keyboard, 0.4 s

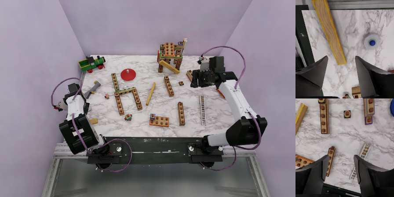R 313 729 510, -22 78 58, 96 8 25, 61. L -378 861 348, -42 91 -4, 1 4 100, 64. Camera 939, 2 87 48, 100 -2 0

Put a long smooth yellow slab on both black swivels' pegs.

R> x1 L> a11 f8 s21 i1 q7 j2
